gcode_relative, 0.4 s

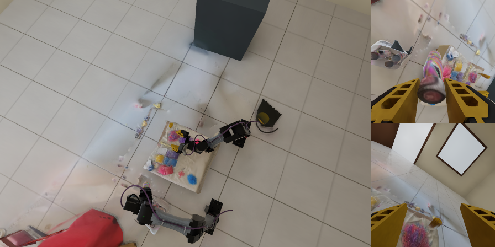R 424 -44 162, 100 4 8, -1 -82 57, 92. L 442 324 187, 27 -17 -95, 44 -85 28, 39. Camera 292 104 1285, 10 -24 -97, -92 -40 1

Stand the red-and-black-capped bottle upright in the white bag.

T1 G91 G1 X5.7 Y-12.7 Z1.4 A-0.2 B0.0 C-1.7 S92.9
T2 G91 G1 X-12.2 Y42.8 Z-10.7 A2.9 B1.7 C3.9 S0.0
